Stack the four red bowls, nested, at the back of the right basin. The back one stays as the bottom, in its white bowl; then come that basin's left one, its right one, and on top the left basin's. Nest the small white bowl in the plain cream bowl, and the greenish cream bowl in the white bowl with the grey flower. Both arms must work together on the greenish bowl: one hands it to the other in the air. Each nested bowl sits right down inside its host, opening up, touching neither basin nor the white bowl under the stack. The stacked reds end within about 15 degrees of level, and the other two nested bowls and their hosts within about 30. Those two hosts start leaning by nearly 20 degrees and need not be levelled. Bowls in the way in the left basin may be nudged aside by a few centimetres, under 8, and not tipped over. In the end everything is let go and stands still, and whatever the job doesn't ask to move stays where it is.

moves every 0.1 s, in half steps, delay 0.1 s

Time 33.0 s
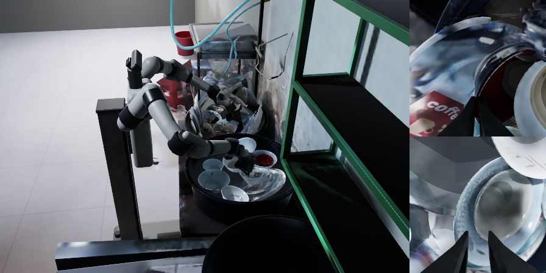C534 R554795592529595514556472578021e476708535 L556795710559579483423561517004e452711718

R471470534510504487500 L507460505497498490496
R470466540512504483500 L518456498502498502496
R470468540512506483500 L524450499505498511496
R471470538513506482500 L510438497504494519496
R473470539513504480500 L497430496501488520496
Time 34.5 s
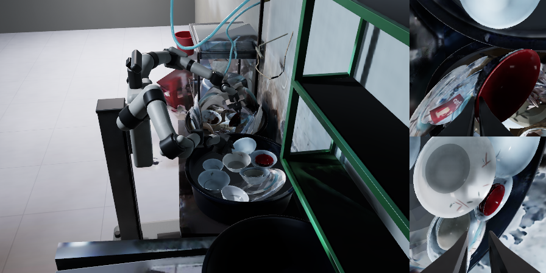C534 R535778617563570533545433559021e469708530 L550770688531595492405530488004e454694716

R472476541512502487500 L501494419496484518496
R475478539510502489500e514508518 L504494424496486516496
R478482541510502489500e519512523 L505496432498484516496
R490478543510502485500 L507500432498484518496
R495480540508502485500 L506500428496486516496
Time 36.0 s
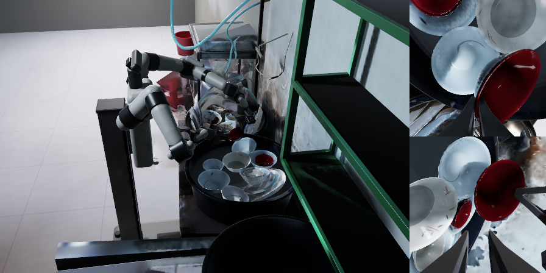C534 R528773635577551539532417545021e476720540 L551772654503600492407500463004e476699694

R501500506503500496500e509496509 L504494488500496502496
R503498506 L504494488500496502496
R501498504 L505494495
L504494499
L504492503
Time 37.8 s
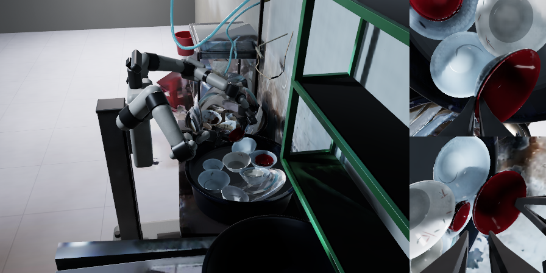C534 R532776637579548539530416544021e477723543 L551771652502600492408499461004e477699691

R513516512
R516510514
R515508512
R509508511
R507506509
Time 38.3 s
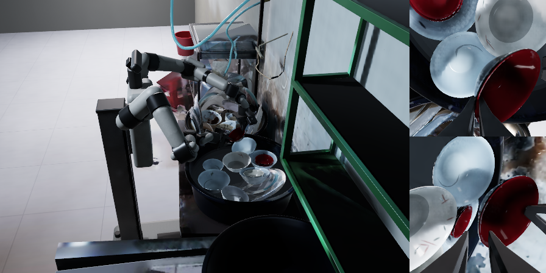C534 R535780639578548539530416545021e478726546 L551771652502600492408498461004e477699691

R507506507
R507506509
R507504507
R505504507
R505504507
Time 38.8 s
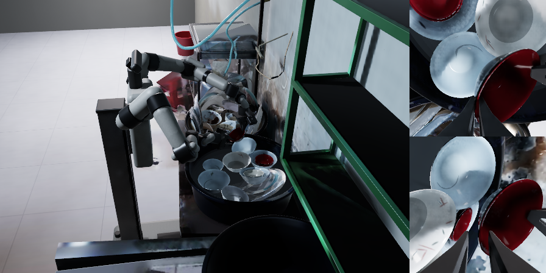C534 R537781640578548539530416545021e479727547 L551771652502600491408498461004e477699691

R503504504502500500479
R501500504502500500479
R499502504502498500491
R498504502500500502495
R498504500500500502495
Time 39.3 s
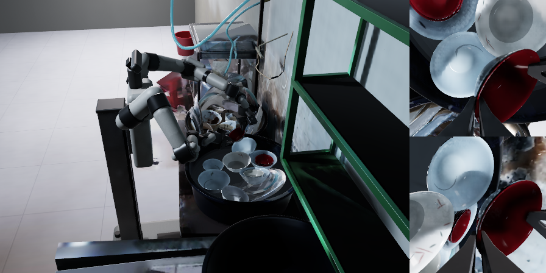C534 R538781641579548539529415544006e479727547 L551771652502600492408498461004e477699691

R498502500500500502495
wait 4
L500500500500500500514
L500500500500500500513
L500500502500500500510
R504494503
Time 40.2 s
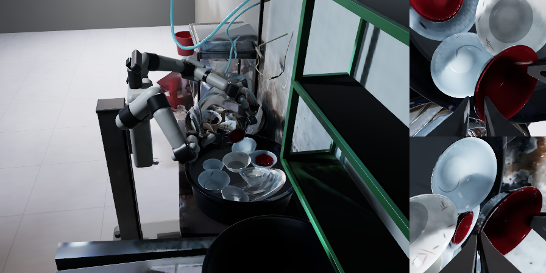C534 R537782641578549539531416544003e479728547 L551771651502600491408499461015e477698691

R504494501
R502496500
L500490500
L500480502
L499470504
L497466506
R517500490499500506498 L495464507500498502540
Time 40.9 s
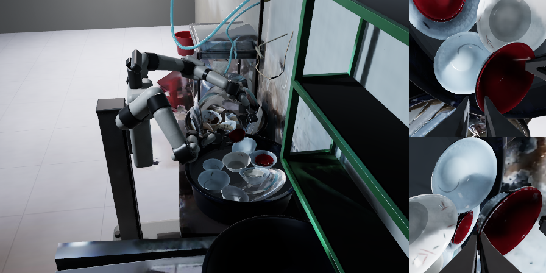C534 R537782641578549539531416544003e479727547 L551767652502600491408499461016e476696692

R535502482498502514498 L494464511500498502540
R553504469495502522498 L488470529500500500540
R559508464495502526498 L480476542500500500540
R547506468494502517498 L485486538500498500528
R544508470493502519498 L484490540500500500512
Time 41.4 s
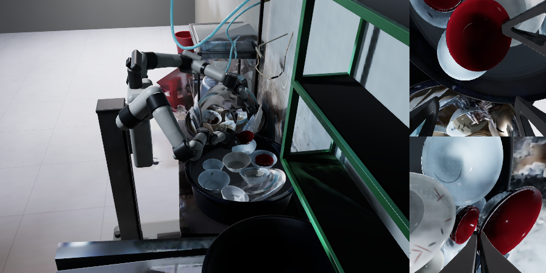C534 R548782636571560537543421545003e480724545 L549760658502600491409499460083e473691696

R546514470494500527498 L478492545
R551506468493502521498 L481490540
R548500470493502519498 L481494550
R539508477495500524498 L478498543
R544504476495502522498 L479498539
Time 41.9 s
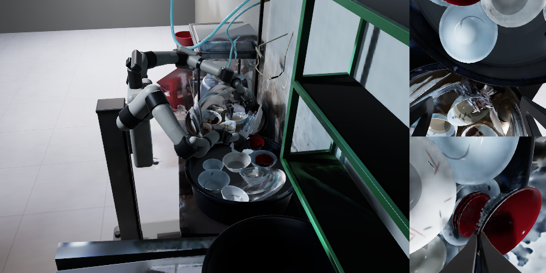C534 R560784628558575533558434548003e482719545 L545757668503600491408499460089e467688703

R525498491498500512498 L484498528
R514504500499500510498 L485498520
R512514498498500514498 L485500518
R517512494498500512498 L487500520
R515506496499500508498 L487500518
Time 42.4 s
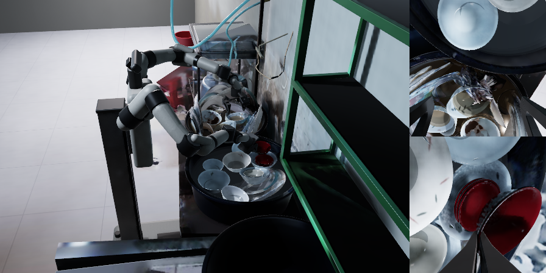C534 R567786624549582530566443548003e484718548 L543756675503600491409499460089e463686707

R508506501499498508498 L488500511
R506504503499498508498 L491500509
R508502501499500506498 L491502509
R508502501501500506498 L491502509
R506504503501498506498 L491502507
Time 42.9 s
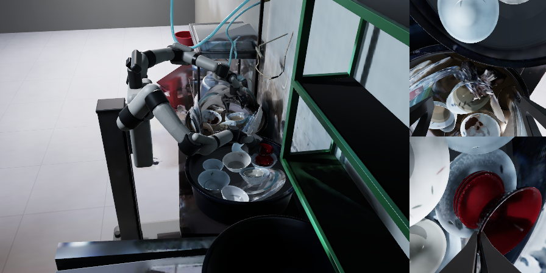C534 R570788622544585528570447549003e485718549 L541756678503600491409499459089e460686709

R506504501 L491502505
R501502504 L492502501
R497500506 L494502499
R497500506 L496502497
R497500506 L494502497
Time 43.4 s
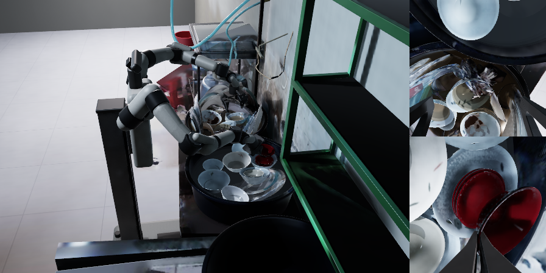C534 R571788622543586529570448549003e486719550 L541756679503600491409499459089e460685709

R497500506 L496502497
R497500506 L496502499
R497500504
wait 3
R500512500496500497498
R502522502495500495498
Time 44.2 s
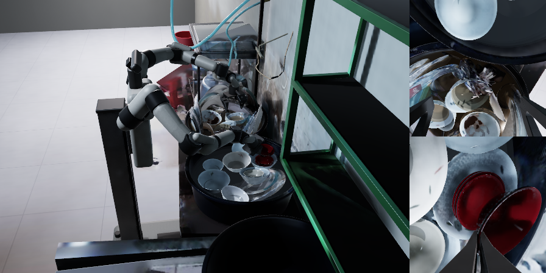C534 R570788623542586529570449549003e486719551 L540756679502600491408499460089e459685710

R501538504491500489498
R503548504490500485498
R497548504495498491498
R496540501
R500528498
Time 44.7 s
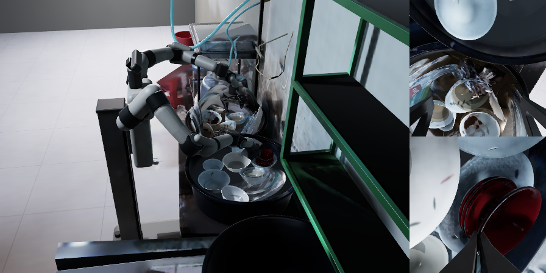C534 R571797623547585524567448552003e486723554 L540756679502600491408498460089e459685710

R500520502
R499514504
R500512502
R502508500501500496514
R502502500501500496509
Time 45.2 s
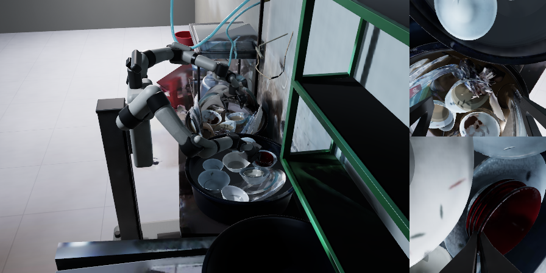C534 R571801623547585524567447552003e486725555 L540756679502600491408498460089e459685710

R502502500500500498506
hold
hold
hold
R493488495
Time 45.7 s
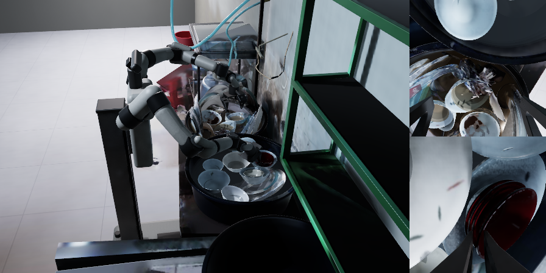C534 R571801624548584525567447552011e486725555 L540756679502600491408498460089e459685710

R485474490
R474464486500500502512
R468462480497502506512
R453464477496502512508
R440464480496500514500
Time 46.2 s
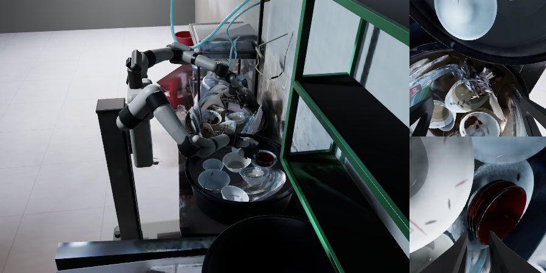C534 R565794623547584526566447553022e484721550 L540756679502600491408498460089e459685710

R448472481496500512500
R444484478496502514500
R434490477496502518500
R422494479495500522500
R427494476495502520500
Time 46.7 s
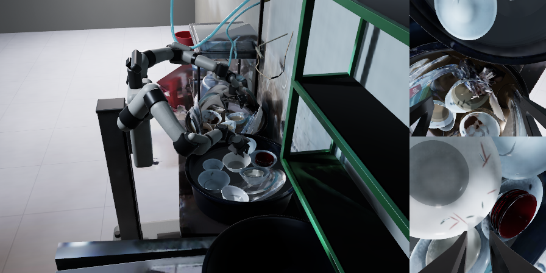C534 R550789620536590524572456554023e481713542 L540756679502600491408498460089e459685710

R427496476496502518500
R424500478496500518500
R422502477496500518500
R424500478496502518500
R424502478496502518500
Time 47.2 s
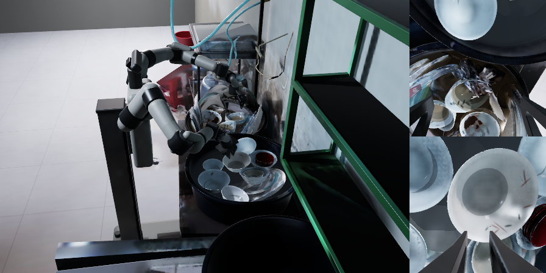C534 R531788617524595523577468555023e476708536 L540756679502600491408498460089e459685710

R424502478496502518500
R422502477495502520500
R422500477497500520500
R428502480498500518500
R436504481496502516500
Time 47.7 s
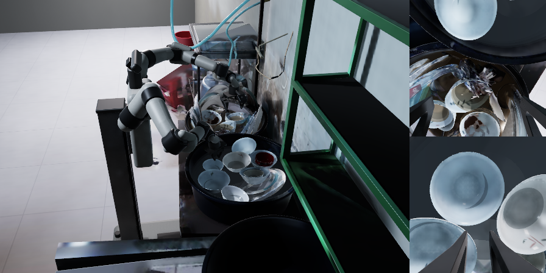C534 R513789613510597521581480556023e471703531 L540756679502600491408498460089e459685710

R444504484496502514500
R455502486497500510500
R471512490497500510500e501484504
R482518496497502510500e511490512
R498516500
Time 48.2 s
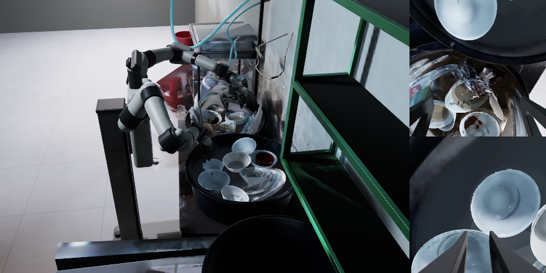C534 R502791610500598518582490556023e469701530 L540756679502600491408498460089e459685710

R497510508502500502500
R494514503499500504500
R492514501499500506500
R490514503499500506500
R490514501499500506500
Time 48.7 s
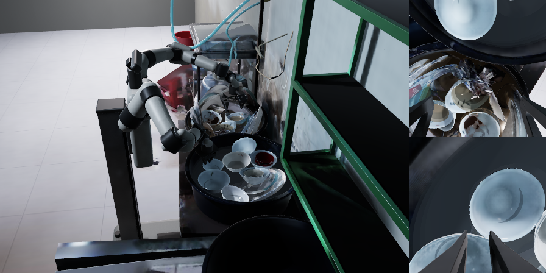C534 R503794611499598518583490555023e470702531 L540756679502600491408498460089e459685710

R490512501
R492508501
R492504501
R492502501
R494502499
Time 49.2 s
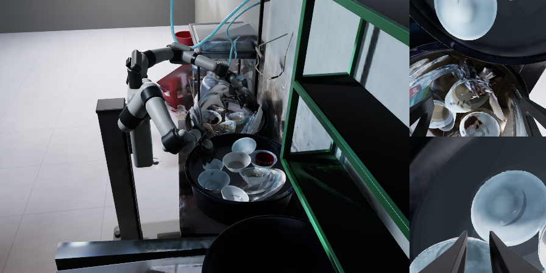C534 R502795611498598518583491555023e471703532 L540756679502600491408498460089e459685710

R492502499
R494502499
R494502499
R494502499
R496502499
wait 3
R498508502
R496516503
